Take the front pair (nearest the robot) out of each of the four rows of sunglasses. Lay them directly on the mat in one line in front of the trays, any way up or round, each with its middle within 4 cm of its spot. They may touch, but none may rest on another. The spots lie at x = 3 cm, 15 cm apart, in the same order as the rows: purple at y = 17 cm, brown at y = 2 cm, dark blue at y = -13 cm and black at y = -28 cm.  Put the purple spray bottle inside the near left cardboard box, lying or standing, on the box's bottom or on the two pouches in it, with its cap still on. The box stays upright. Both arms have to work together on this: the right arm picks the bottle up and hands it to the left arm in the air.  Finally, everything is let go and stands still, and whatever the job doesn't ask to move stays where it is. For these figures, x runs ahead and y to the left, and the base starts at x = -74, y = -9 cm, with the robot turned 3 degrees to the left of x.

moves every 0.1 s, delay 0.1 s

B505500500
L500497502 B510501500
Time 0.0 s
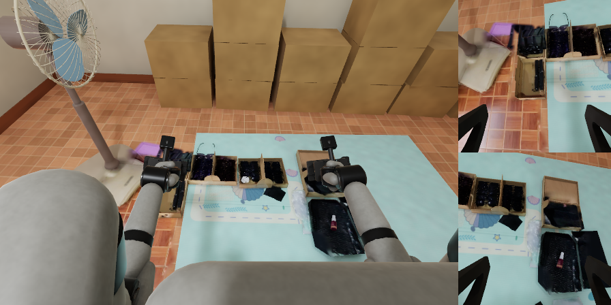C547 R589657382513567573598481500089e577603266 L449657382488566574598519499090e458604265

L500497502 B515501499
L501497502 B518501499
L501497502 B519501499
L500497502 B519502499
L500498502 B519502499
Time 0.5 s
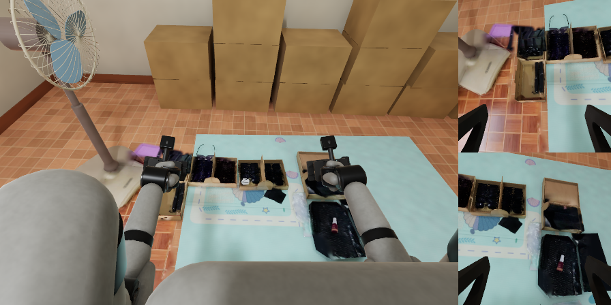C546 R585657384513567573598481500089e573602267 L445657384488566574598519499090e454603267

L501498501 B519502500
L501498501 B519502500
B519502499
B519502499
B519502499
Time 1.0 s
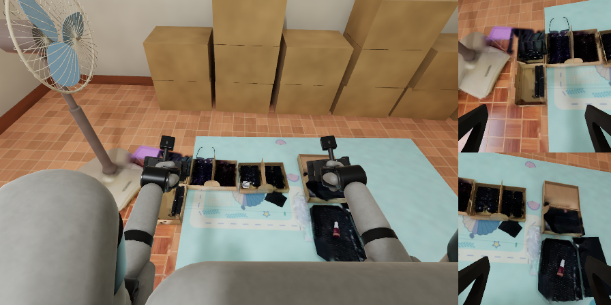C546 R582658387512567573598481501089e571604270 L441659385487566574598519500090e452605268

B519502499
B519502499
B519502499
B519502499
B519502499
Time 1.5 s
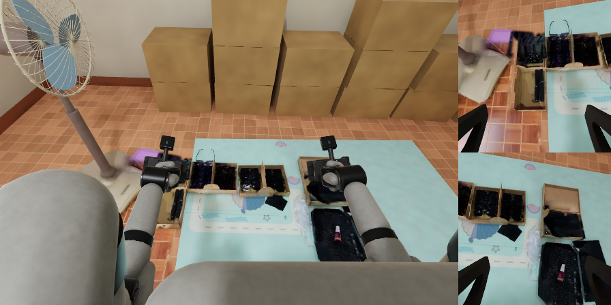C546 R591657386512567573598481502089e581603269 L451657384487566574598519500090e462604267

B519502499
B519502499
B519502499
B519502499
B519502499
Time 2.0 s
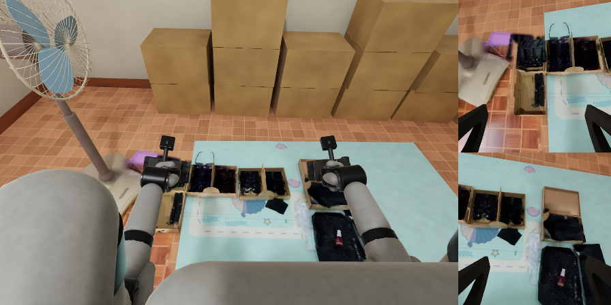C546 R589657385513568573598481500089e576602269 L448657385488566574598519499090e458603268

B519502499
B519502499
B519502499
B519502499
B519502499
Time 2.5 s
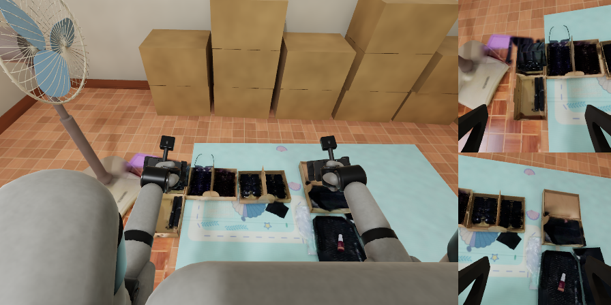C546 R584654381513568573598481500089e571600265 L444654381488566574598519498090e452601264

B519502499
B519502499
B519502499
B519502499
B519502499
